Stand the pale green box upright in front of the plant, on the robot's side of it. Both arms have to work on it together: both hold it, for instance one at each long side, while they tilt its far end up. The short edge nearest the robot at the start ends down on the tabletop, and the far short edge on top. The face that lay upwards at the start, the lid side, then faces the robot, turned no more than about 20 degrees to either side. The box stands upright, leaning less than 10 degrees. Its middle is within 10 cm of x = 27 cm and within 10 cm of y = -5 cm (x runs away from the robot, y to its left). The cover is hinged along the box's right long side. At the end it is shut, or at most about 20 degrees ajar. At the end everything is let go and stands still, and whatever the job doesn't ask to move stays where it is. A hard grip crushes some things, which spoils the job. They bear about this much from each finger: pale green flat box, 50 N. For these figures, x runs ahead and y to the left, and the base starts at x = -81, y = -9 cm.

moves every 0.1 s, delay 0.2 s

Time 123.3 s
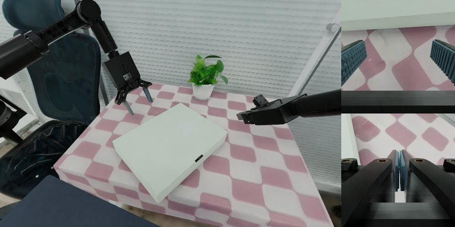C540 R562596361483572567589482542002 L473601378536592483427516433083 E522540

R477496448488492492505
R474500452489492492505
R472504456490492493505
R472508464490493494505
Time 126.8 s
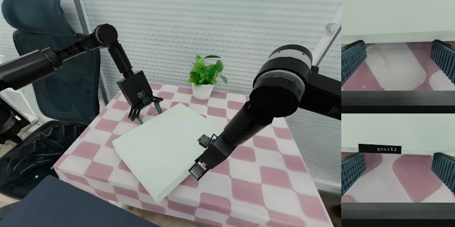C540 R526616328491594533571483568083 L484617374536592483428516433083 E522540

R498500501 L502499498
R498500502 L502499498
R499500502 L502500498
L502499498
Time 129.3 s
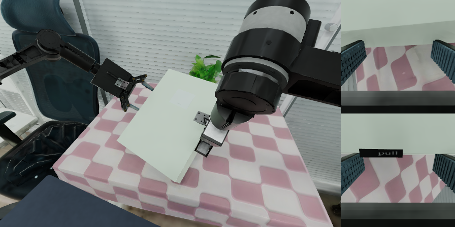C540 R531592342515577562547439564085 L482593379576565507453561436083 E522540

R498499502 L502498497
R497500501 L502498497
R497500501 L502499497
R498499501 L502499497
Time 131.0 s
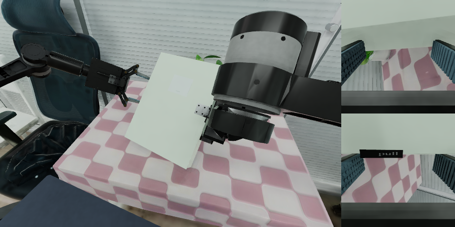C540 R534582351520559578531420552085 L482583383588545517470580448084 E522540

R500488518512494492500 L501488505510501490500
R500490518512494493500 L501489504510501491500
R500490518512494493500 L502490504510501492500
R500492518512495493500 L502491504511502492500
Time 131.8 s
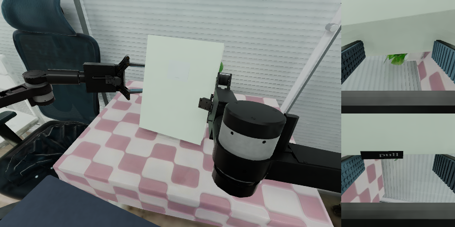C540 R537572368517522596509403521085 L481572390596513525492597479085 E522540

R500500517512495495500 L504497504512502495500
R499501517511495495500 L504498504512503496500
R499502516511496495500 L504499503511503497500
R499503514510496495500 L504499503511502498500
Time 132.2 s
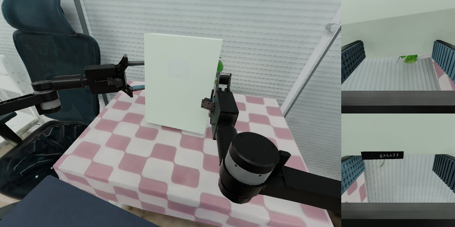C540 R539571376512502599501400502085 L481571394597501525499600497085 E522540

R498504511508496496500 L503500501509502499500
R498503509506497497500 L503501500508502499500
R497502506504498497500 L503501500506501499500
R496501503503498497500 L503500499503501499500
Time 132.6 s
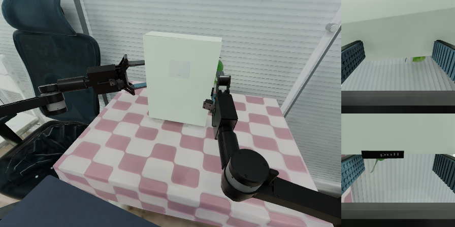C540 R540571382508487599498401488085 L482571396597496523502599511086 E522540

R496500501501498498500 L503500497
R496500500 L502500496
R495500500 L502499497
R495499499 L502500497
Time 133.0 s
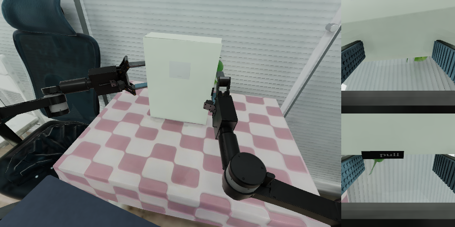C540 R541572383506484599497401484085 L482571397597494523503599514086 E522540

R496499499 L502500497
R495500499 L502500497
R495500499 L502500496
R496499499 L502500497
R496500499 L502501497
R495502500 L502502496
R495502500 L502502497
R496502499 L502502497
R495502499 L502502497
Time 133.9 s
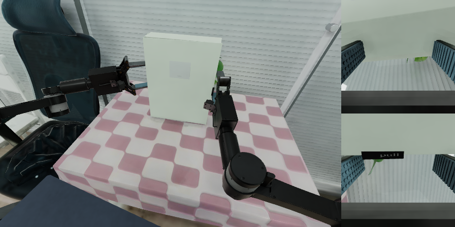C540 R541572384506484599497401484085 L482571397597494523503599514086 E522540

R495502499 L502502497
R496502499 L502502497
R496501499 L502502497
R495500500 L502501496
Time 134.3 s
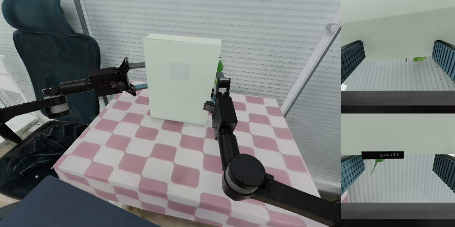C540 R541573383506484599497401484085 L482573397597494523503599514086 E522540

R495501500 L502501496
R496502499 L502502497
R496502499 L502502497
R495502499 L502502497
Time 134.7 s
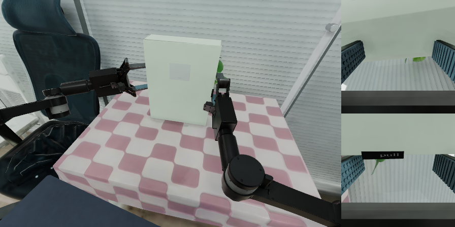C540 R541573384506484599497401484085 L482573397597494523503599514086 E522540

R495501499 L502502497
R500500500500500500500 L500500500500500500500
L500500500
R498500499 L501501498
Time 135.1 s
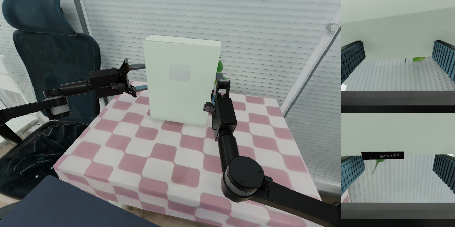C540 R541574383506483598497401483085 L482574397597493522503599514086 E522540

R499500499 L500500499
R500500499 L499500499
L499500499
R500500499 L499499499
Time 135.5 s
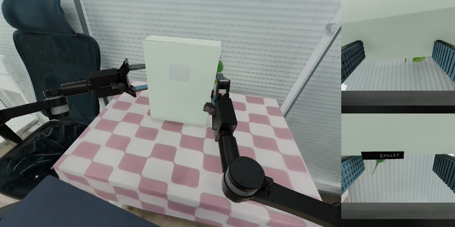C540 R541574383505483598497401483085 L482574397597493522503599514086 E522540

R501500499
hold
hold
hold
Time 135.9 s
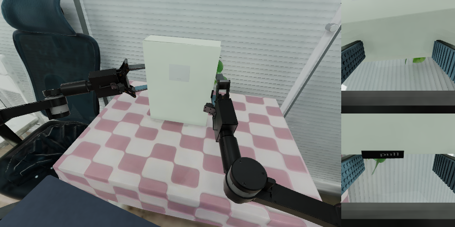C540 R541574383504483599496401483085 L482574396597494521503599514086 E522540

hold
R503500499500501500500 L496500501
R507500498500502500500 L492500501
R515499497500505500500 L484500502
R521499495500507500500 L477500504
R525499492500508500500 L472498503
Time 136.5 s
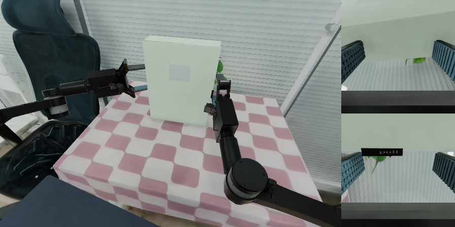C540 R542573382506483598496401483085 L480573395598493520503599515086 E522540

R528498491500509500500 L469497500
R528496488500509500500 L468495496
R526494486500509500500 L469494491
R522492484500509500500 L473493487
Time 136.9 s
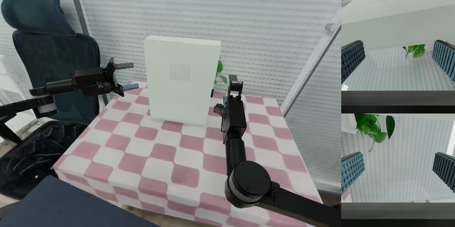C540 R553573378518483597494401484085 L468572396598493520504599515086 E522540

R519491483500508500500 L477491485
R512493487500505500500 L484493488
R507495491500504500500 L489496492
R504497495 L494498496
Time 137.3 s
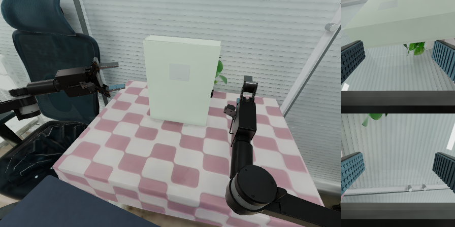C540 R562570372530484594492401485085 L457570390598494521503599515086 E522540

hold
hold
hold
hold
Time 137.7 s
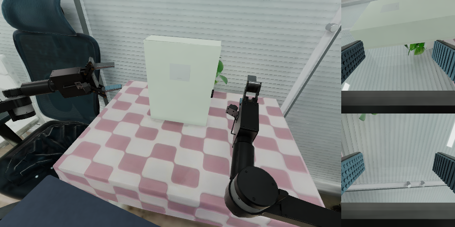C540 R563569370533484593492401485085 L456569388598494521503599515086 E522540

hold
hold
hold
hold
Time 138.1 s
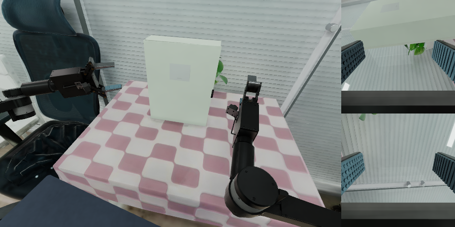C540 R563569370533484593492401485085 L455569388598494521503599515086 E522540

hold
hold
hold
hold
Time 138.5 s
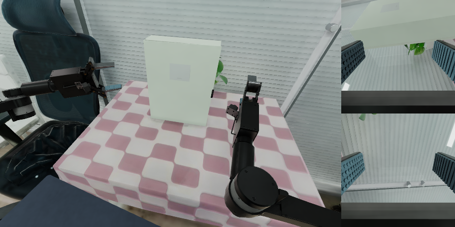C540 R563569370533484593492401486085 L455569388598494521503599515086 E522540

hold
hold
hold
hold
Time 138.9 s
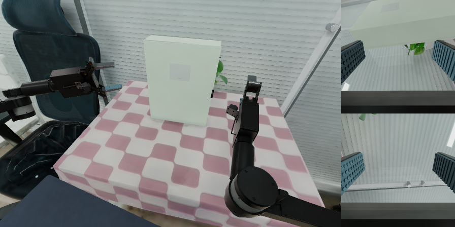C540 R563569370533484593492401486085 L455569388598494521503599515086 E522540

done
